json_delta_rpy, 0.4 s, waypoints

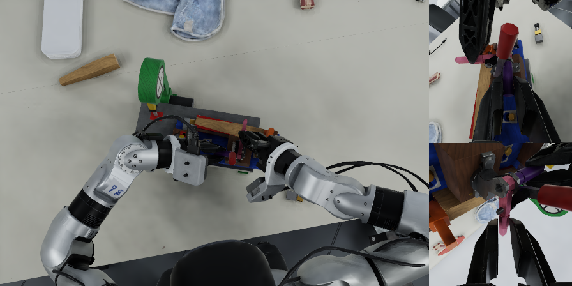R 284 -96 151, 72 44 -53, 4 75 66, 10. L 264 -41 135, -7 -88 -47, -80 33 -50, 10. Camera 81 8 926, 25 -5 -97, -21 -98 0

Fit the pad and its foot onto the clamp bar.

{"right": {"position": {"x": 0.1, "y": 0.8, "z": -0.3}, "rotation": {"roll": 0.3, "pitch": -0.4, "yaw": 0.1}, "grip": 0.35}, "left": {"position": {"x": -1.0, "y": -2.0, "z": -0.3}, "rotation": {"roll": 0.3, "pitch": 0.0, "yaw": 0.2}, "grip": 0.35}}
